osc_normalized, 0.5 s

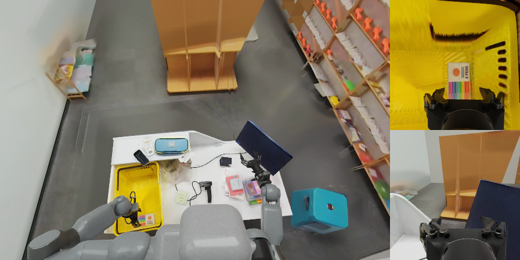R 528 -336 282, 92 25 -29, 26 -97 -2, 89. L 154 361 115, -13 -16 -98, -98 -15 15, 83. Camera 50 -5 1488, 47 0 -88, -2 -100 -2

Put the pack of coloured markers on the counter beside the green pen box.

[0.000, 0.000, 0.000, 0.000, 0.000, 0.000, -1.00, 0.015, 0.015, -0.420, 0.010, 0.001, -0.005, -0.85]
